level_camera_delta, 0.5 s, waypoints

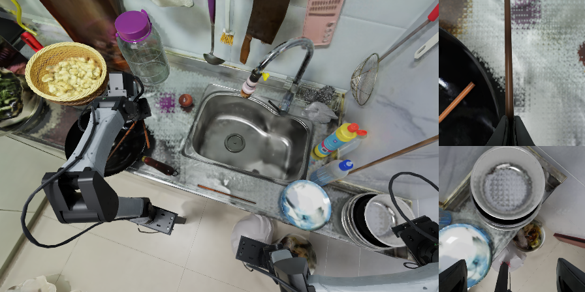R 437 500 -35, 42 89 17, 41 -2 -91, 68. L -299 670 401, -12 88 47, 96 -2 28, 5. Camera 819, 0 93 36, 100 0 0

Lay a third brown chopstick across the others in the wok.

R500500500500500500501 L330492425503422497495
